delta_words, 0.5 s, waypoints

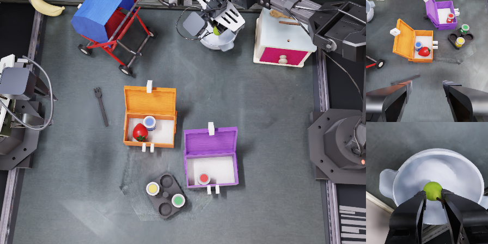R 110 889 521, 2 100 -5, -67 5 74, 17. L -270 676 209, 62 78 -1, -2 1 -100, 42. Camera 939, 1 97 26, 100 -1 0

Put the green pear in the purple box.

R left 5 up 17 away 5 tipaway 1 tipleft 1 close 4 L right 0 tipaway 0 open 1
